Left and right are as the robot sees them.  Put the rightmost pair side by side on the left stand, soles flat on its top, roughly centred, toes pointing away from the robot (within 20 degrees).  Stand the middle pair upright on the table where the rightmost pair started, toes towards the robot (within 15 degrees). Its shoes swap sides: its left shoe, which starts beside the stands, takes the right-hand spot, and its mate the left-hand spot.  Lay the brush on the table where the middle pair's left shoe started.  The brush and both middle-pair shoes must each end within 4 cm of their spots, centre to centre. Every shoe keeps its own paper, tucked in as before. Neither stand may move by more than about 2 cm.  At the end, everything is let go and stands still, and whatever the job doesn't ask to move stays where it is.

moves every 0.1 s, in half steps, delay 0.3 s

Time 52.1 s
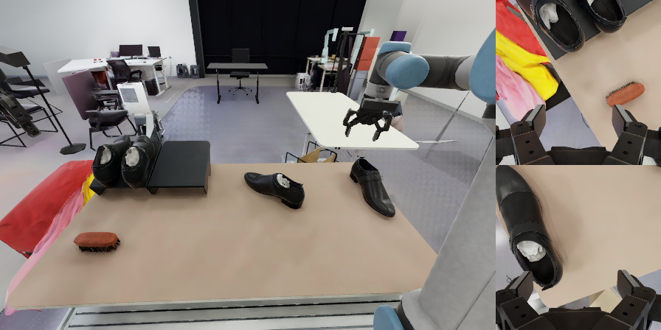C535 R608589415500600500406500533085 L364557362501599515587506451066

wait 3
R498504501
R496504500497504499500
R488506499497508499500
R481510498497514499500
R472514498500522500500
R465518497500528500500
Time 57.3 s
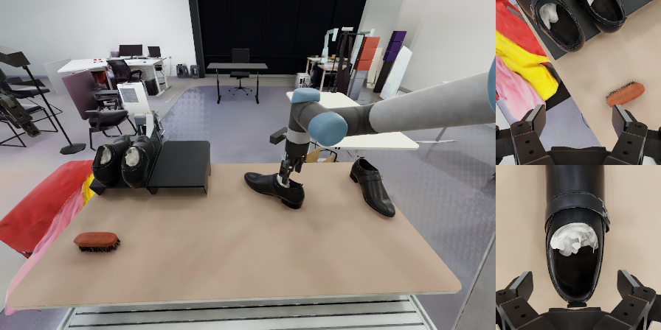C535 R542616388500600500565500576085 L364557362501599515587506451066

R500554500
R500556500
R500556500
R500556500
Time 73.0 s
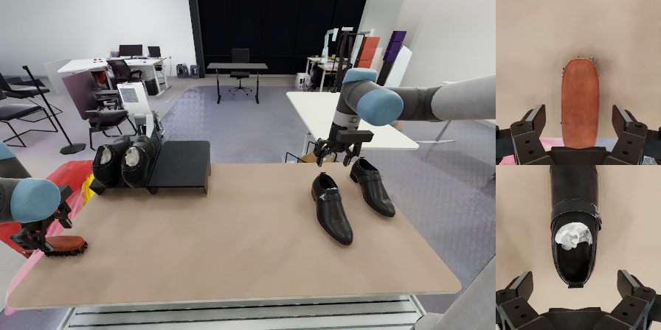C535 R576603390500600499400500497085 L364630335500600500503500400066

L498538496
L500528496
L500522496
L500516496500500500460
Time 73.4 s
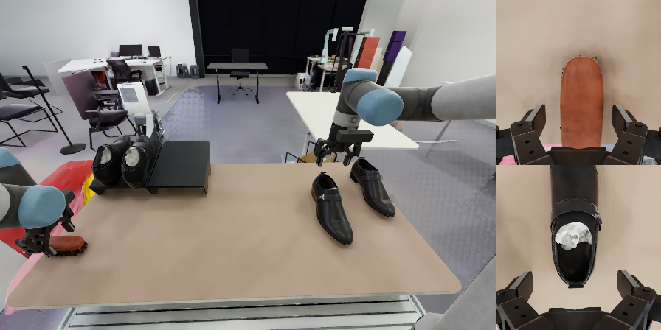C535 R576603390500600499400500497085 L363635335500600500503500400066

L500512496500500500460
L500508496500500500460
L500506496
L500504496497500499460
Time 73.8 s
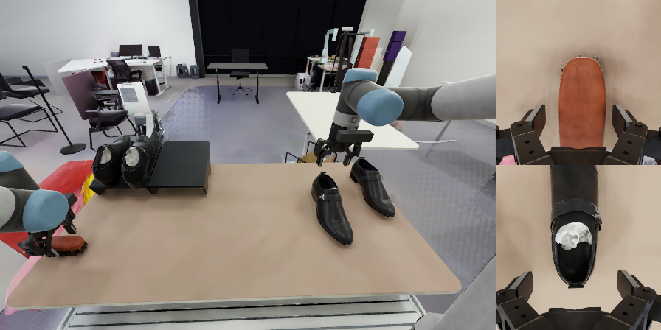C535 R576603390500600499400500497085 L363637336500600500503500400066

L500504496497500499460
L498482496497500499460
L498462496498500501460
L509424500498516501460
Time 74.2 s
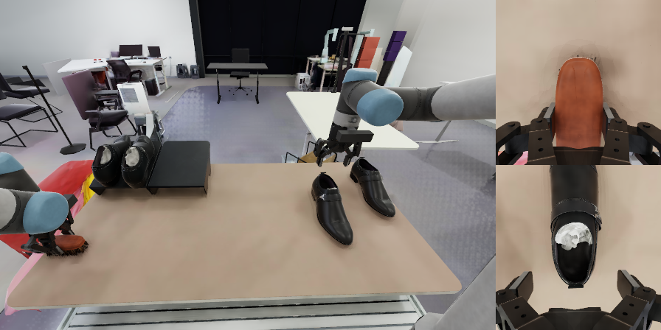C535 R576603390500600499400500497085 L363638335500600501503501400040

L521390505500530500490
L543368515500544500490
L563356523502554499490
L583356528502550499490
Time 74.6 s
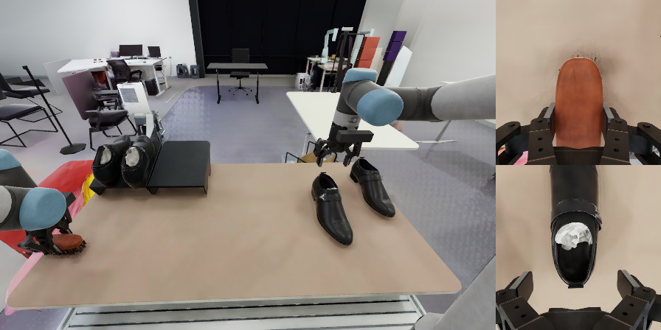C535 R576603390500600499400500497085 L363634335500600499501499400040

L596358531502544499490
L606362535502530499490
L613368535500520500490
L619372537500510500490
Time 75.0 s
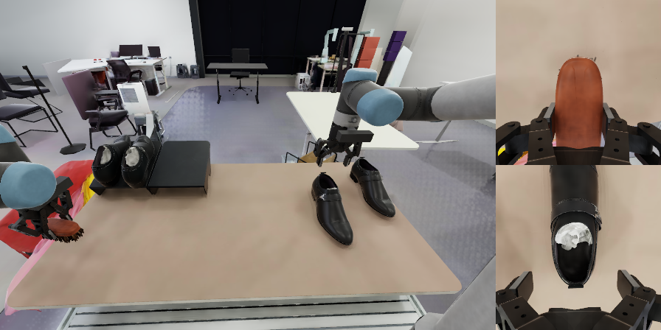C535 R576603390500600499400500497085 L370619337500600499482499402040

L623376537
L604400531
L583420524
L554448515
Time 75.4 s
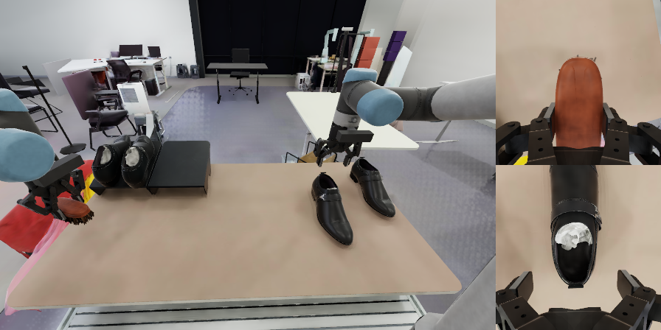C535 R576603390500600499400500497085 L382604341500600499473499404040

L534466510
L519480506
L511486504
L505490502
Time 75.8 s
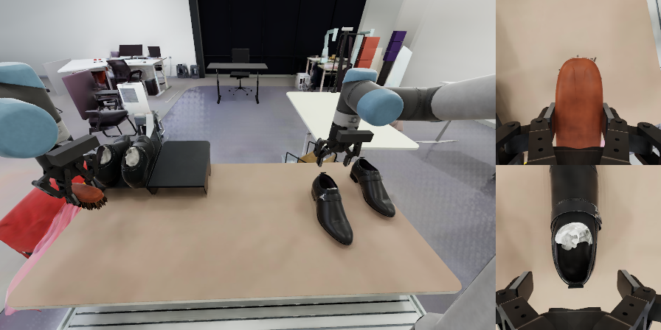C535 R576603390500600499400500497085 L393594344500600499472499404040

L505492502
L503492501
L503494501
hold
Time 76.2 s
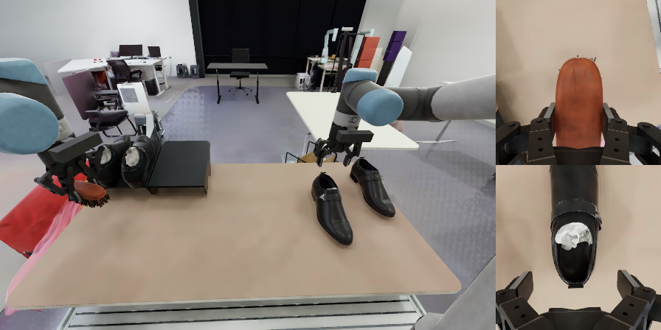C535 R576603390500600499400500497085 L394593345500600499472499404040

hold
hold
hold
L507500510500502500490
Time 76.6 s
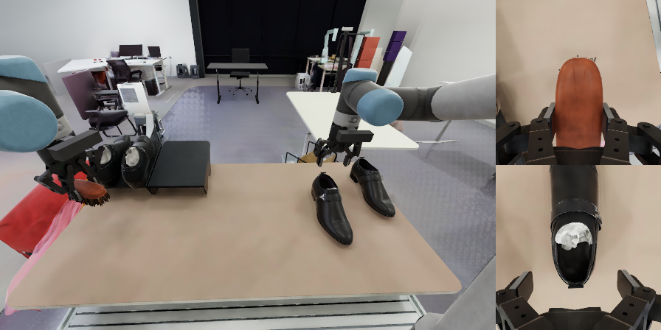C535 R576603390500600499400500497085 L395592345500600500472499404040

L528496539500508500490
L564492584500516500490
L611492635500524500490
L661498681500532500490
L641502654500528500490
L678518675500532500490
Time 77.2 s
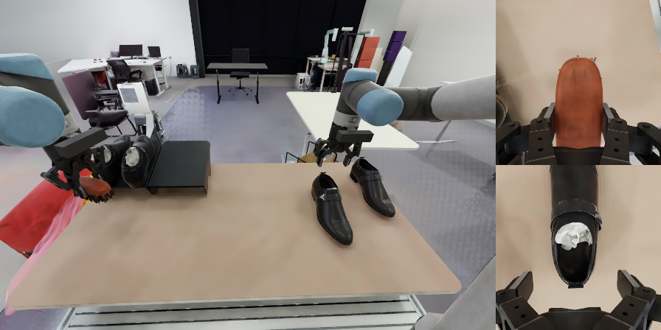C535 R576603390500600499400500497085 L398591349500600500469500405040

L716540688500536500490
L679540650500530500490
L717562660500534500490
L663552613500526500490
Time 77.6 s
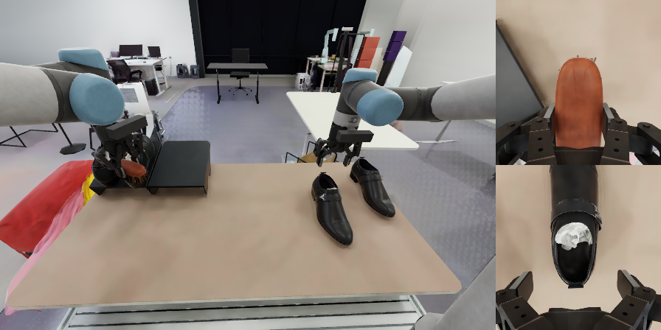C535 R576603390500600499400500497085 L416591369500600500458500409040

L695574620500530500490
L719594617500532500490
L678580593500526500490
L687592586500528500490
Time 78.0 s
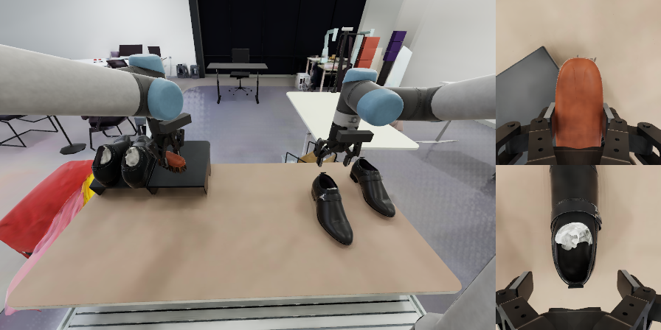C535 R576603390500600499400500497085 L439596388500600500446500416040

L671590570500524500490
L643580554500520500490
L601560537500514500490
L562540521500508500490
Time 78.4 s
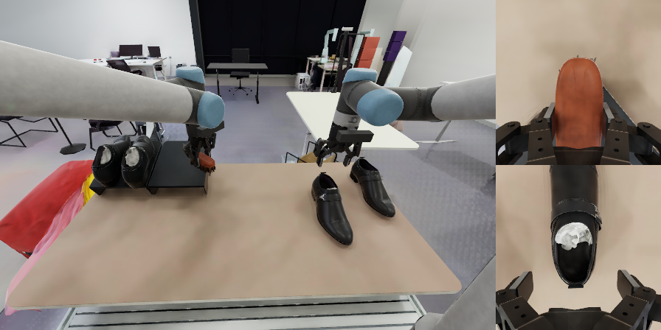C535 R576603390500600499400500497085 L462605400500600500437500422040

L532526511
L516516505
L506510504
L503508501
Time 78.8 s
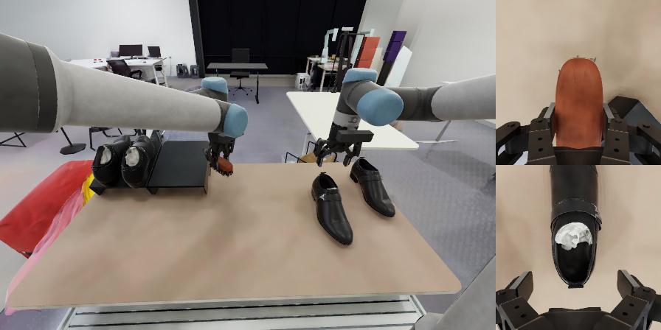C535 R576603390500600499400500497085 L476612405500600500432500427040

L501506502
L500504500
hold
hold
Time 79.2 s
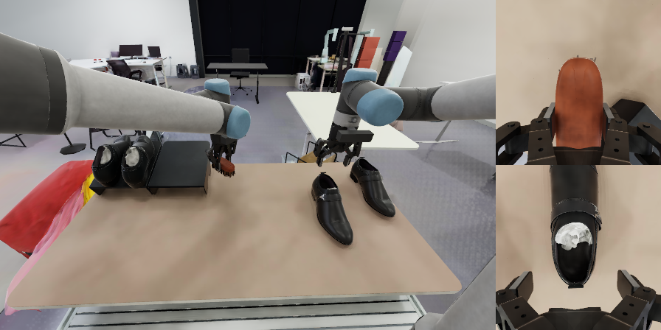C535 R576603390500600499400500497085 L477614406500600500432500427040

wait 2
L500512500
L500524500
L499536498
L499544498
L497550499
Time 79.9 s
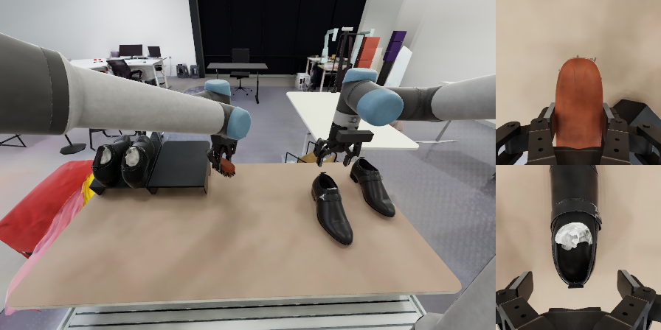C535 R576603390500600499400500497085 L477614406500600500432500427040

L497552499
L497552499
L496546497
L496546497
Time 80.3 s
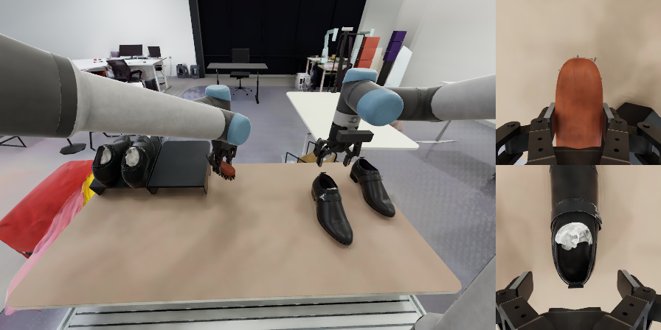C535 R576603390500600499400500497085 L477619406500600500432501427040

L496546497
L496550497
L497552499
L497552499
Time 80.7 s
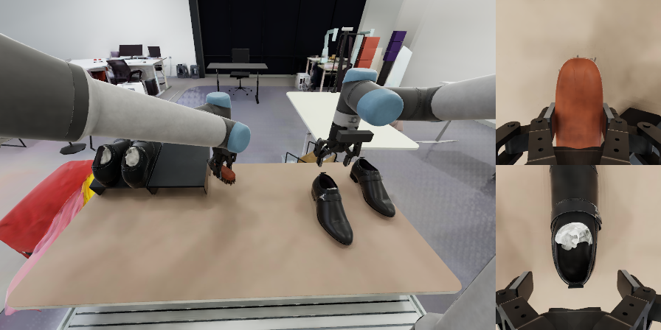C535 R576603390500600499400500497085 L477624406500600500431501427040

L497552499
L496554497
L496546497
L496538497
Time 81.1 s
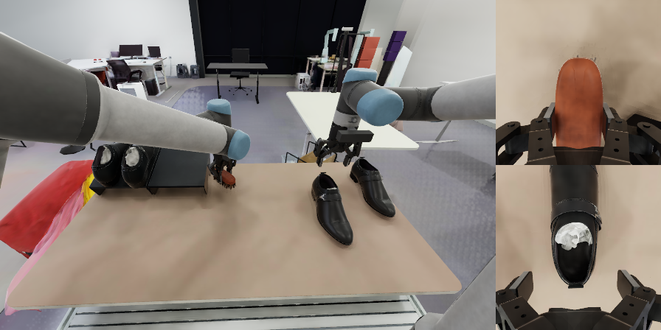C535 R576603390500600499400500497085 L478630406500600500431501427040

L496530497
L496522497498500501526
L496516497498500501526
L496510497498500501526
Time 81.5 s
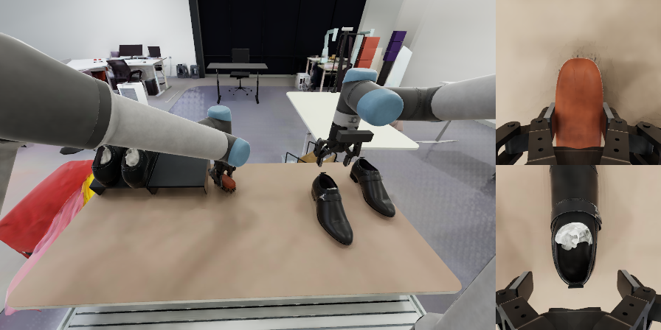C535 R576603390500600499400500497085 L478635406500600500431501427040

L497506499498500501526
L497484499500500500526
L497464499500500500514
L497422499
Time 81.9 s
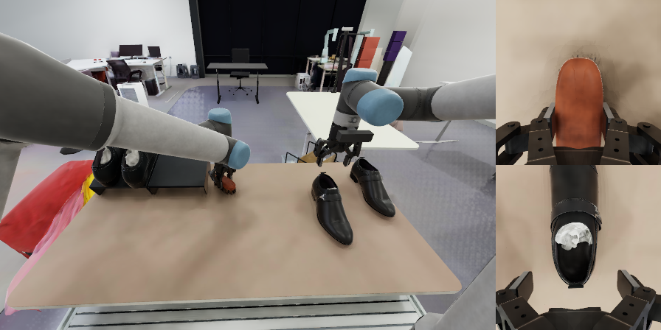C535 R576603390500600499400500497085 L477637406500600500431500427046

L500386500
L501356502
L501338502
L501358502
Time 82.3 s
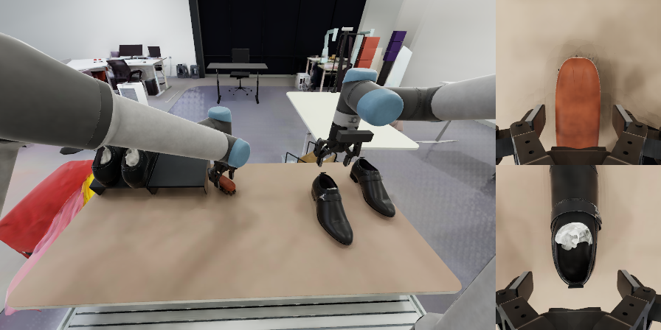C535 R576603390500600499400500497085 L477634405500600499431499427066

L499384503
L498420501
L498448501
L500468500
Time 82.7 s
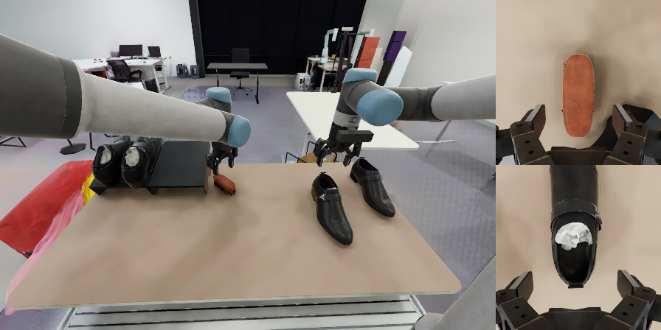C535 R576603390500600499400500497085 L477618405500600499431499427066

L501478502
L501484502
L501488502
L501492502
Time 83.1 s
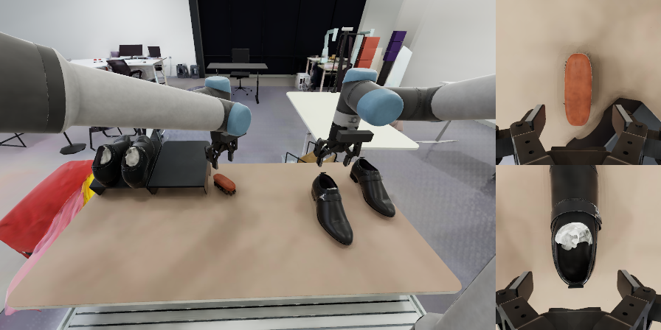C535 R576603390500600499400500497085 L477612405500600499431499427066

L498496501
hold
hold
hold
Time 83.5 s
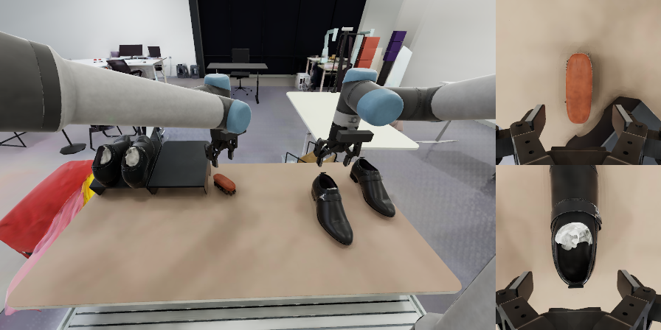C535 R576603390500600499400500497085 L477610406500600500431500427066

L500504500
L500504500
L500504500
L500504500
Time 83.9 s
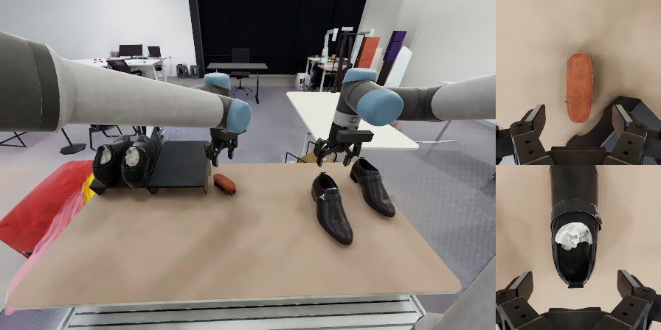C535 R576603390500600499400500497085 L477609406500600500431500427066

L500504500
L499504498
L499504498
L497504499
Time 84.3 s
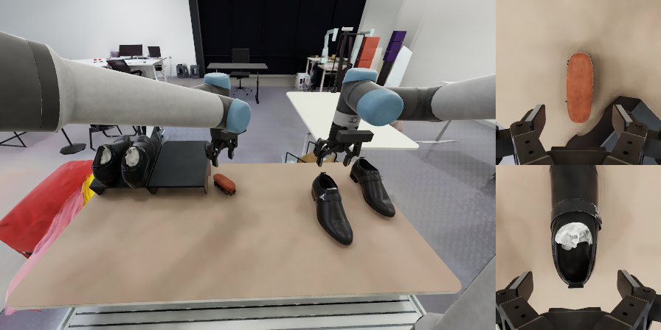C535 R576603390500600499400500497085 L477609406500600500431500427066

hold
hold
hold
hold
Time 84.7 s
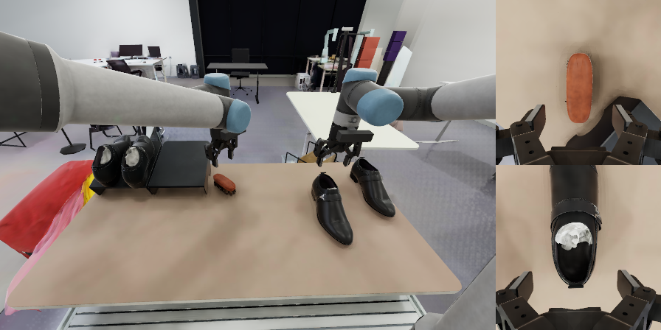C535 R576603390500600499400500497085 L477609406500600500431500427066

hold
hold
hold
hold
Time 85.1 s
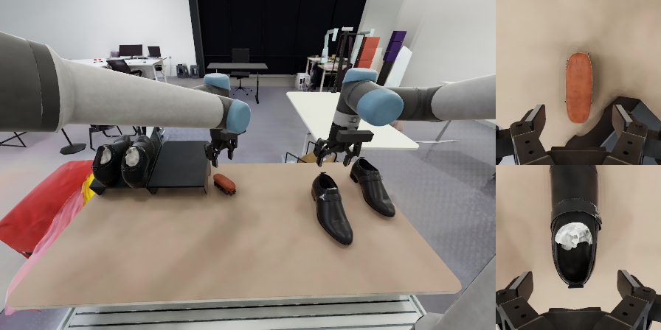C535 R576603390500600499400500497085 L477610405500600500431500427066

done
